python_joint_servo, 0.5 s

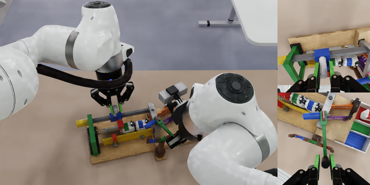R joints 14 -21 29 -144 13 140 2, 361 -76 133, 21 15 -97, 57 -82 0, 25. L joints -31 9 4 -106 -9 108 -33, 486 113 121, -19 -8 -98, 21 -98 4, 23. Camera -13 47 836, 62 -1 -79, -2 -100 0
right.servo_j([0.251, -0.372, 0.498, -2.517, 0.222, 2.451, 0.027])
right.gripper.move(0.025)
left.servo_j([-0.543, 0.162, 0.065, -1.848, -0.165, 1.887, -0.576])
left.gripper.move(0.023)

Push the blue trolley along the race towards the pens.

right.gripper.move(0.026)
left.servo_j([-0.543, 0.163, 0.064, -1.847, -0.165, 1.887, -0.577])
